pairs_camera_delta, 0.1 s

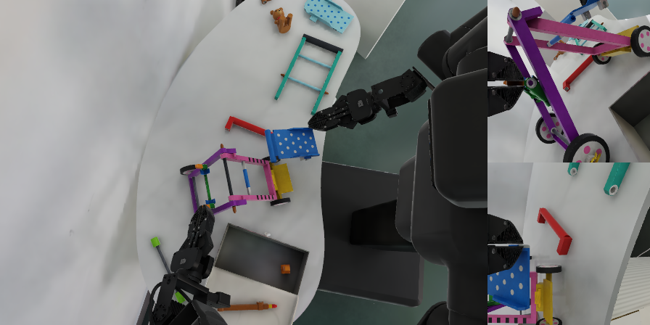R 193 -98 876, -79 27 55, 18 96 -23, 4. L -94 119 776, 13 -76 64, -80 29 52, 8. Camera 963, 0 -24 -97

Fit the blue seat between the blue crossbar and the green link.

R: position x=-6 y=+37 z=-13 rotation rx=-0.5 ry=-1.5 rz=-1.1 grip=-4 | L: position x=+0 y=+0 z=+0 grip=-8
